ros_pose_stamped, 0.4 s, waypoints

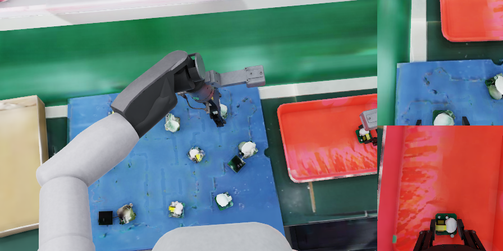R 359 -461 30, -3 34 -94, 100 10 0, 36. L 468 -78 39, 0 -35 -94, -100 1 0, 70. Camera 93 47 1085, 31 -3 -95, -10 -99 0
right_pose: {position: {x: 0.3594, y: -0.4610, z: 0.0298}, orientation: {x: -0.661, y: -0.730, z: -0.117, w: 0.129}}
right_gripper: {position: 0.0362}
left_pose: {position: {x: 0.4681, y: -0.0780, z: 0.0392}, orientation: {x: 0.694, y: -0.698, z: 0.125, w: 0.127}}
left_gripper: {position: 0.0704}

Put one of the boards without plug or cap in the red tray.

right_pose: {position: {x: 0.3590, y: -0.4602, z: 0.0252}, orientation: {x: -0.661, y: -0.730, z: -0.117, w: 0.128}}
right_gripper: {position: 0.0539}
left_pose: {position: {x: 0.4670, y: -0.0784, z: 0.0314}, orientation: {x: 0.694, y: -0.698, z: 0.122, w: 0.124}}
left_gripper: {position: 0.0158}
